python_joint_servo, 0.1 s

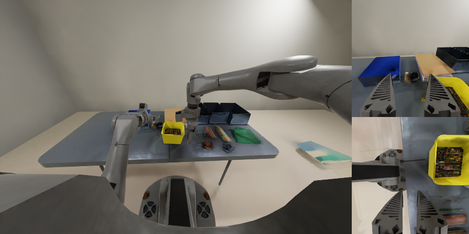R joints 15 -24 -107 -91 35 -62 60, 270 -71 152, 0 0 -100, 100 -2 0, 48. L joints 72 0 0 -118 -1 67 -1, 465 219 210, 90 -3 -44, -2 -100 1, 119. Base. Camera -242 27 619, 87 -1 -50, 0 -100 2
right.servo_j([0.262, -0.421, -1.873, -1.582, 0.617, -1.088, 1.048])
right.gripper.move(0.048)
left.servo_j([1.259, 0.007, 0.005, -2.061, -0.016, 1.161, -0.013])
left.gripper.move(0.119)
base.move(0.000, 0.000, 0.000)

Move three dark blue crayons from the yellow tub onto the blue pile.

base.move(0.009, 0.005, -0.001)
